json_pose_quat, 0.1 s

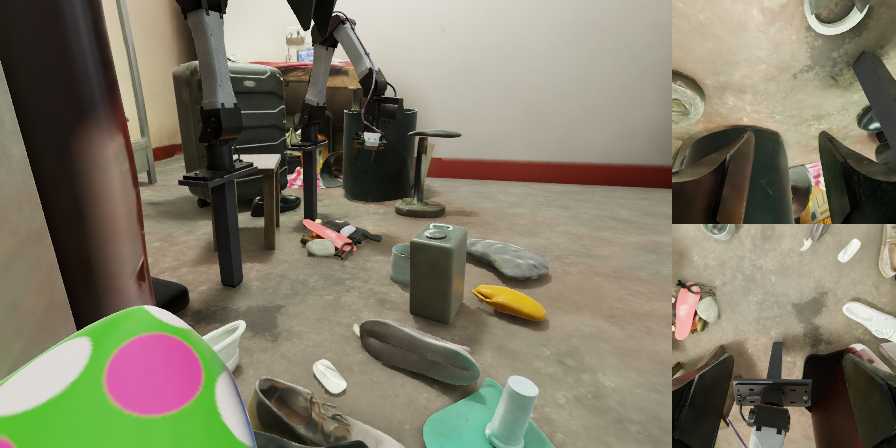R 270 -317 609, 47 1 -88, 1 -100 -1, 87. L 233 234 273, -8 -2 -100, -91 -41 8, 50. Camera 545 -1024 490, -30 89 -34, 95 32 0
{"right": {"position": [0.270, -0.317, 0.609], "rotation": [0.005, -0.970, -0.005, -0.241], "gripper": 0.087}, "left": {"position": [0.233, 0.234, 0.273], "rotation": [0.029, 0.838, -0.544, -0.027], "gripper": 0.050}}

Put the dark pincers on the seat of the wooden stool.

{"left": {"position": [0.237, 0.208, 0.260], "rotation": [0.033, 0.819, -0.571, -0.039]}}
